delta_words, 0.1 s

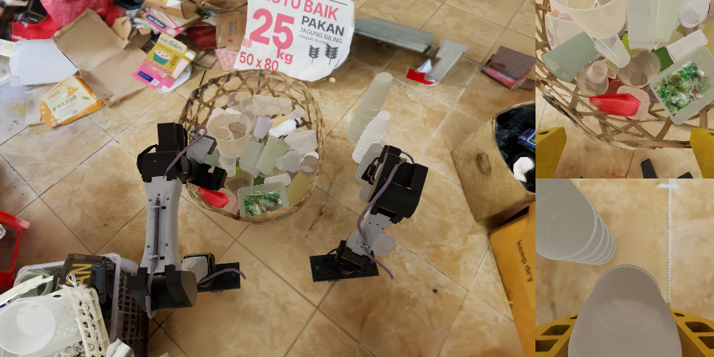R 407 989 514, 29 88 39, 81 0 -59, 52. L -191 729 409, 20 88 44, 92 -1 -39, 93. Camera 1166, -1 88 47, 100 1 0

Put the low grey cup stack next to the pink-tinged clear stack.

R down 8 near 3 cw 1 close 6 L right 0 tipaway 0 open 1
